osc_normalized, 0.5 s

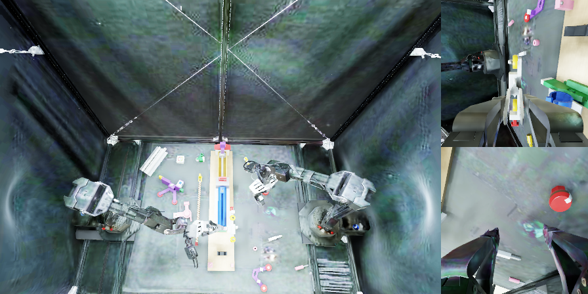R 112 -192 94, -27 6 -96, 55 -81 -20, 51. L -53 0 155, 0 -91 -42, 0 42 -91, 21. Camera -208 17 1216, 45 -1 -89, 2 -100 2

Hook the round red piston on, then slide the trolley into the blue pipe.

[0.126, -0.080, -0.046, -0.116, 0.134, -0.440, -0.70, 0.000, 0.000, 0.000, 0.000, 0.000, 0.000, 1.00]
